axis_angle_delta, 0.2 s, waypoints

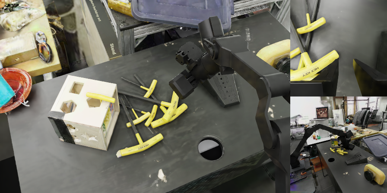R 528 -78 76, 42 17 -89, 33 -94 -2, 21. Camera 95 264 783, 51 -24 -83, -42 -91 0

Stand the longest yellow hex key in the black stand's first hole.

position: 3.5 12.0 -1.4; rotation: 0.06 -0.21 0.98 24.0; gripper: 2.2
